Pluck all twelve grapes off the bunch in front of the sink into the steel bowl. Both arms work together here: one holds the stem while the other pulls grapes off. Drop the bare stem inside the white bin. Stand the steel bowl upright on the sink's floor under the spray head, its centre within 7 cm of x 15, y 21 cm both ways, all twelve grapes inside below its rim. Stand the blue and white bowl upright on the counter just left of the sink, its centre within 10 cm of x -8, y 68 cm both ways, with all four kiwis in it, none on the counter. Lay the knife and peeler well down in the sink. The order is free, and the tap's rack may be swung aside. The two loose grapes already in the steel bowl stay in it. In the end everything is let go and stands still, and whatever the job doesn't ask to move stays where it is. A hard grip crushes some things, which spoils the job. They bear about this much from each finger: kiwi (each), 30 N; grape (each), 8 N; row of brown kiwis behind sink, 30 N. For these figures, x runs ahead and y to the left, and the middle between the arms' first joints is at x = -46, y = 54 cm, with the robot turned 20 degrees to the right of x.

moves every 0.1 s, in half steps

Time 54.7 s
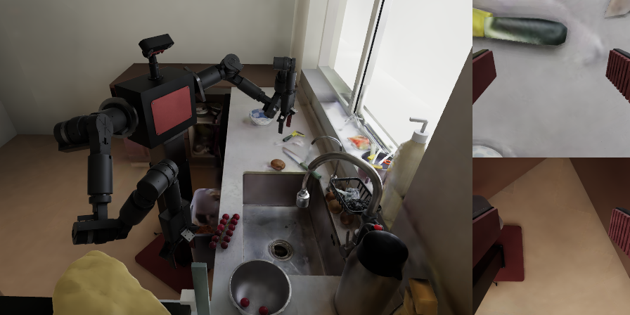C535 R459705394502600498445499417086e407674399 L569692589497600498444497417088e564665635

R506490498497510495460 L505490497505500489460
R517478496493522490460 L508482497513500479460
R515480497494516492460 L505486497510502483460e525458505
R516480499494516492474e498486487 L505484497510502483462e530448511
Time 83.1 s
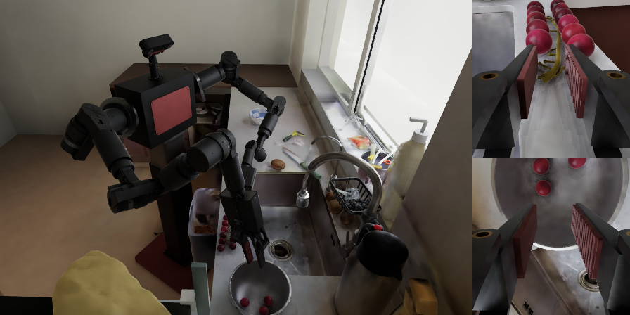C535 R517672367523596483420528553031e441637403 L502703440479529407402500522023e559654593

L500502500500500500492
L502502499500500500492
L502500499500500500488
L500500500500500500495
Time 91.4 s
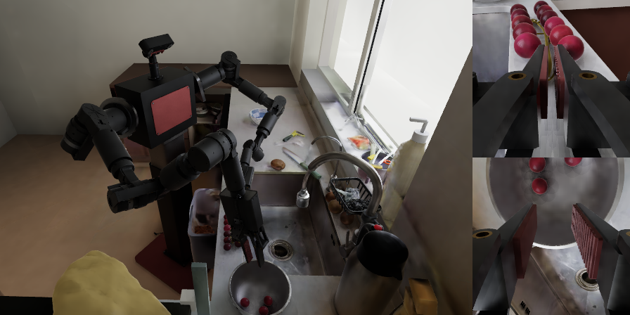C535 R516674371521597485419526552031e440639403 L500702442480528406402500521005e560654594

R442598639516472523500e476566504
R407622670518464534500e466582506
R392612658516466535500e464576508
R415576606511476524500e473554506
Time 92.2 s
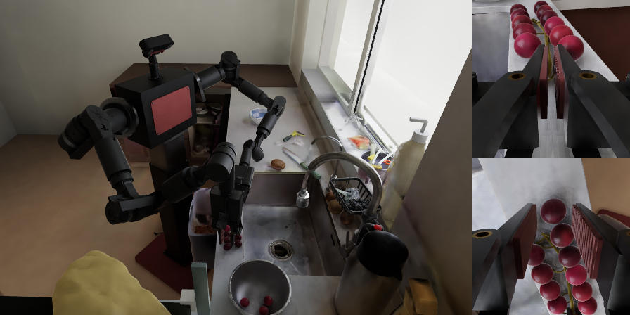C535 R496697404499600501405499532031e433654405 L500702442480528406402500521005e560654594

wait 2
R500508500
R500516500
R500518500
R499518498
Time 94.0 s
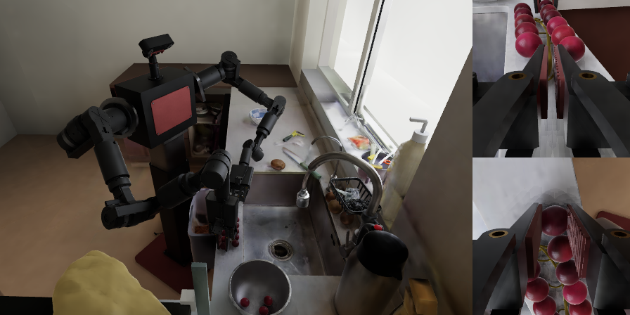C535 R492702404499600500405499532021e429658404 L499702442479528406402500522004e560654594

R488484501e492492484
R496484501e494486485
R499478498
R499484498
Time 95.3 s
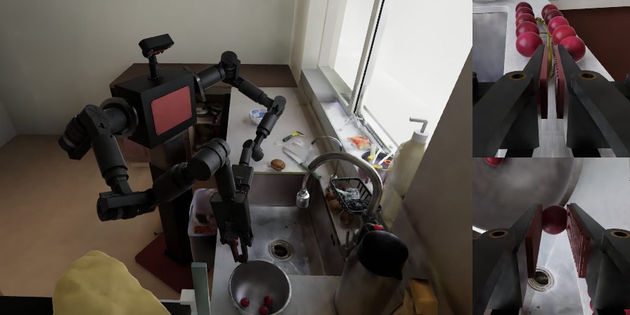C535 R509681375517598487405520525021e433644398 L499702442479528406402500521004e560654594

R531440411488500489500e510460490
R511474463497502495500e504482495
R502492492
hold
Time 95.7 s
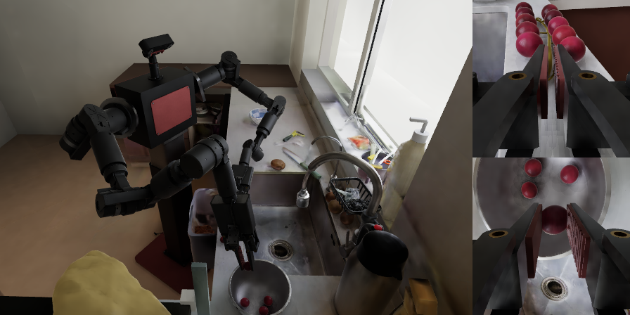C535 R512675366521596484406525524021e434640397 L499702442479528406402500521004e560654594

hold
hold
R511524488498498497500e494518502
R530576458494496492500e483552507
R534618436492498491500e473576511
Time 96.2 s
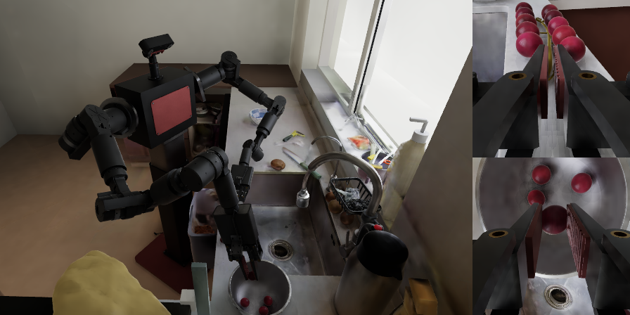C535 R516684360525595481407529522021e432645398 L499702442479528406402500521004e560654594

R519606446493500493500e475564510
R506554477e486532505
R499514496
hold
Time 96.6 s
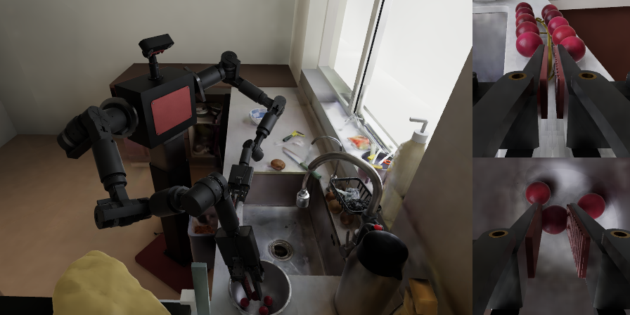C535 R517695356527594479407531521021e429652399 L499702442479528406402500521004e560654594

hold
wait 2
R500498500500500500513
R500498500500500500513
R500498500500500500511
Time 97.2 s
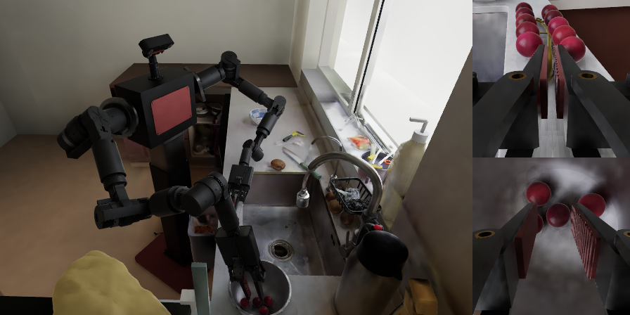C535 R517694356527594479408532521030e429652399 L499702442479528406402500521004e560654594

hold
hold
hold
R499462516502496503500e515472497
R492390544503486508500e533426492
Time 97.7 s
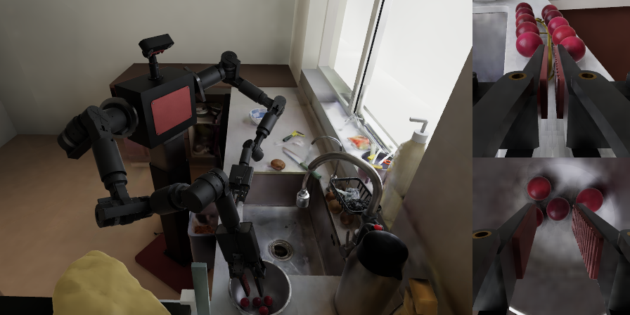C535 R516689359526595481406529519031e431649399 L499702442479528406402500521004e560654594

R488368550503484508500e533414492
R494422523501492502500e518450495
R499478506
R498500501
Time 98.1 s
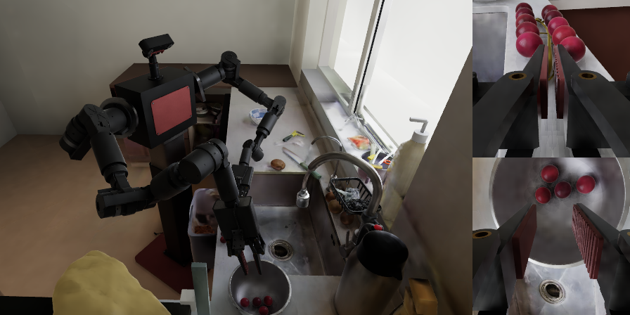C535 R515675363525595483405528514031e435640398 L499702442479528406402500521004e560654594

hold
hold
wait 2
R493532558503484512500e506510513
R468598684512448535500e513542537
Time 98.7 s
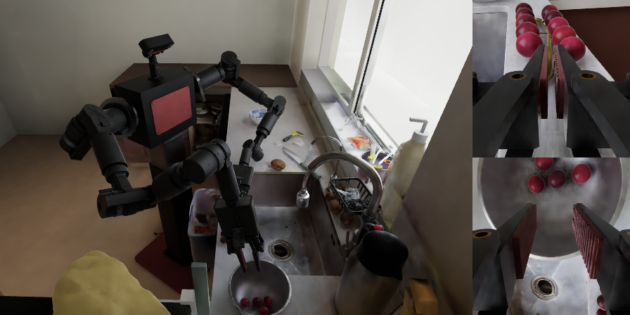C535 R513680372520597487402521505031e435642399 L499702442479528406402500521004e560654594

R429636771519420550500e517566556
R445586675514448531500e509546538
R456550605509466520500e505528525
R474524551503482512500e502512513
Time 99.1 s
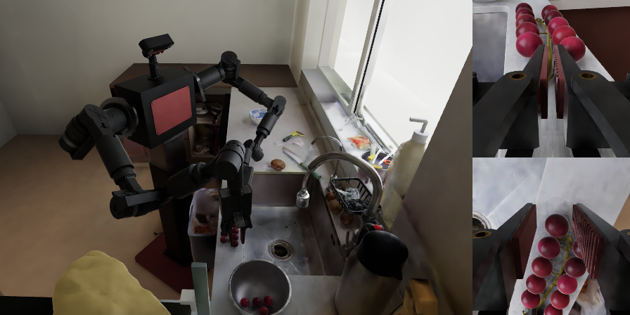C535 R503697406500600500404500471031e437650406 L499702442479528406402500521004e560654594

R490510524501492504500
hold
hold
hold
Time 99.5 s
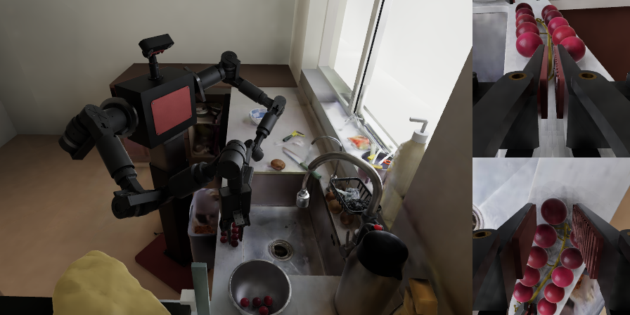C535 R502697408499600500405499469031e437651407 L499702442479528406402500521004e560654594

hold
R500512500
R500524500
R500520500
R500518500500500500495
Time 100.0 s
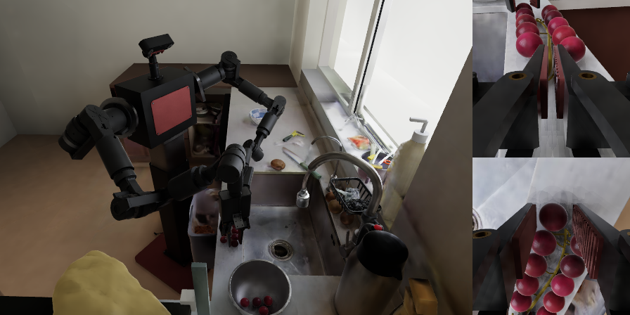C535 R502701407499600500405499469031e436652407 L499702442479528406402500521004e560654594

R500520500500500500495
R500518500
R500510500500500500492
R500506500500500500493
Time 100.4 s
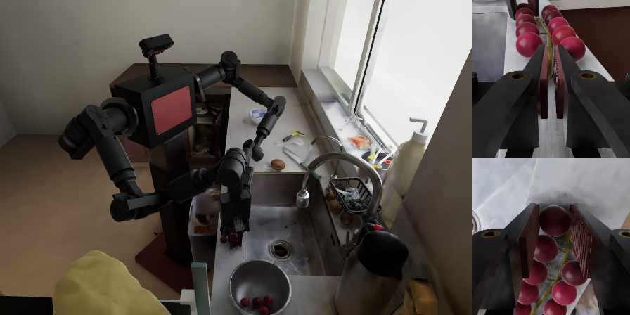C535 R502703407499600500405500469023e435654407 L499702442479528406402500521004e560654594

R506502501500500500495
R513498501
R516498501
R516498501
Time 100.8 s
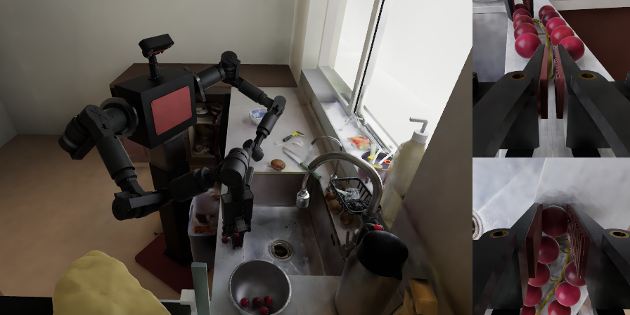C535 R504703407499600500405499470020e437653408 L499702442479528406402499521004e560654594

R511498502
R514490503
R516480501
R513482501
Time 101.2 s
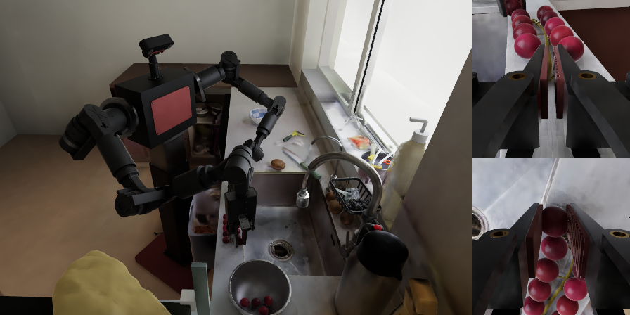C535 R507701407500600500405500470020e439650409 L499702442480528406402500521004e560654594

R506482501
R501480502
R500486500
R500494500
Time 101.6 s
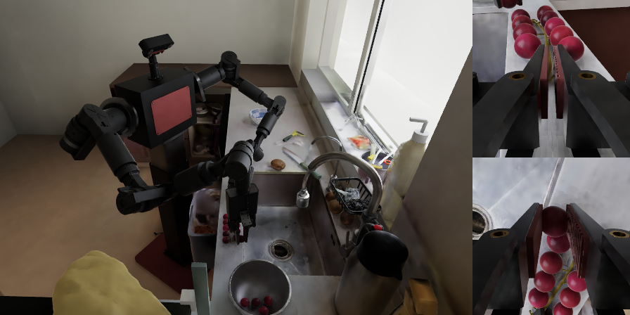C535 R508698408500600500405500469020e440648409 L499702442480528406402500521004e560654594

hold
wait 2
R530476458496516491500e505482494
R583414363487548470500e513446484
R605360288482572456500e517416476
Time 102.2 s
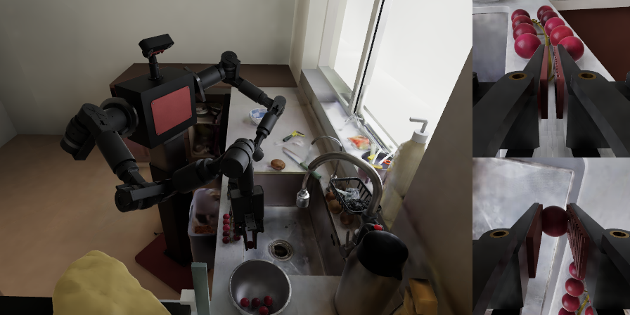C535 R518688390512599493401511491020e441642408 L499702442480528406402500521004e560654594

R571370316487560463500e513426479
R526436414495528482500e505466489
R505484482499506496500
hold
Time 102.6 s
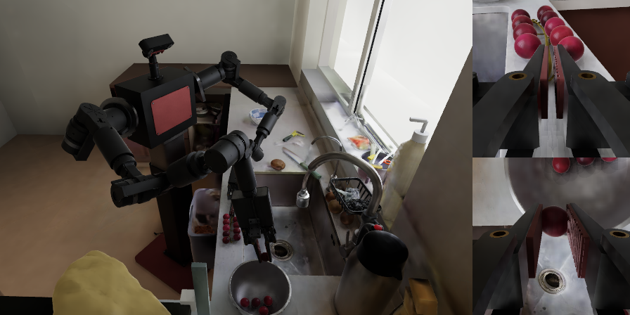C535 R524675372522596485403523510020e443635405 L499702442480528406402500521004e560654594

hold
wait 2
R511524488499504496500e497516502
R527576458496516491500e489552505
R531618435495524486500e480576509
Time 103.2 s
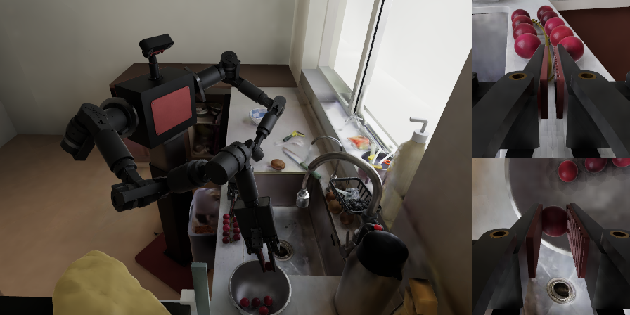C535 R528684367526595482406528516020e441639406 L499702442480528406402500521004e560654594

R518604444496518491500e478566507
R504554473498508497500e488532503
R499514496
hold
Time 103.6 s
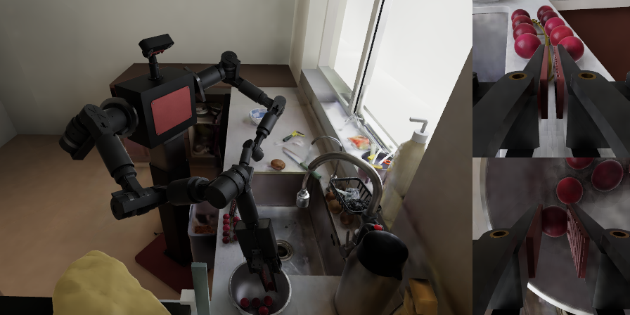C535 R529695362527594479407531521020e439647406 L499702442480528406402500521004e560654594

hold
hold
R500498500500500500513
R500496500500500500513
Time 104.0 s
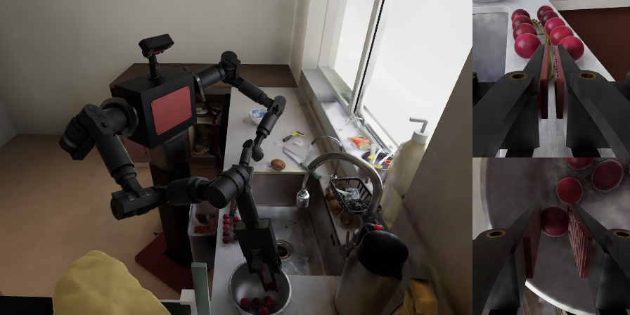C535 R529695362527594479407531521026e439647406 L499702442480528406402500521004e560654594

R500498500500500500511
hold
hold
hold
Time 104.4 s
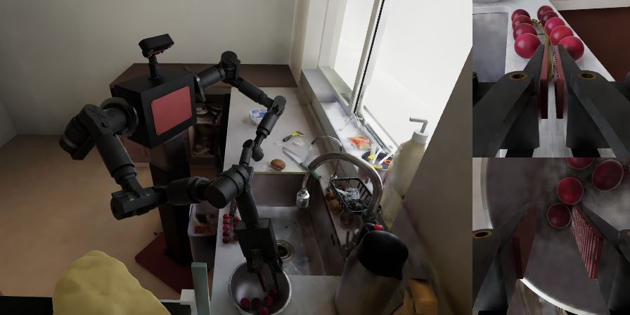C535 R529694362527594479407531521031e439646406 L499702442480528406402500521004e560654594

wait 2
R493468512501500502500e505480497
R477410537506502505500e515448490
R470394542506502505500e515438490
R486436522e507464493
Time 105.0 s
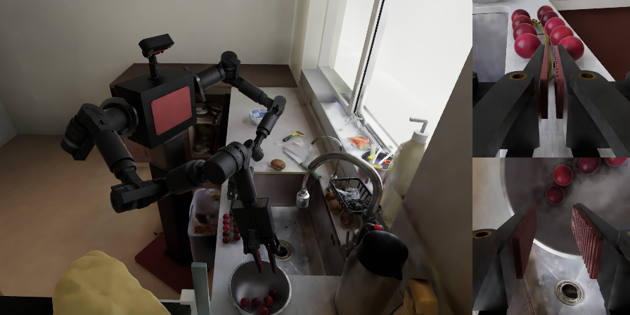C535 R526680368524595482407528523031e441639405 L499702442480528406402500521004e560654594

R497482502
hold
hold
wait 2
R496504512501500502500e498504501
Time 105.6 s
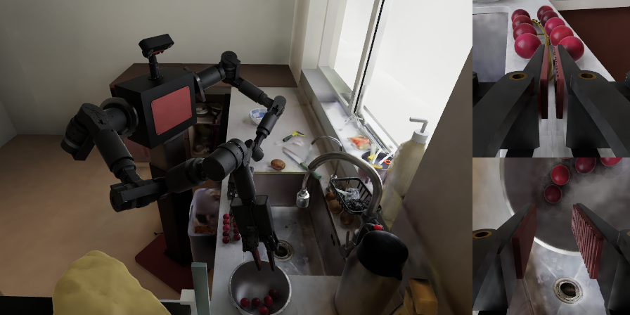C535 R525679368524595482407528523031e441639405 L499702442480528406402500521004e560654594

R484518547508504504500e493518500
R464536590514506507500e484534499
R441552620518504512500e478546496
R417562637518502519500e473552496
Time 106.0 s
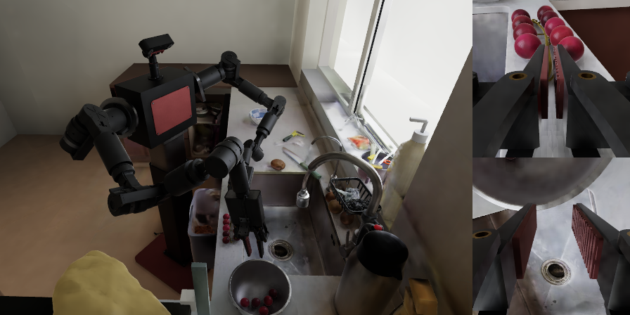C535 R516686387517598491407519531031e438645404 L499702442480528406402500521004e560654594

R398564635517502525500e472550498
R391558620514500524500e473546499
R403544593510498522500e476538500
R435528557505498514500e486522500
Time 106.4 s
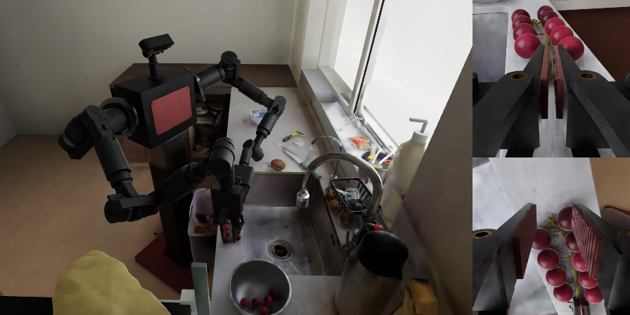C535 R496696409501600500406501533031e433653404 L499702442480528406402500521004e560654594

R474512522502498506500e493510500
R493504505
hold
hold
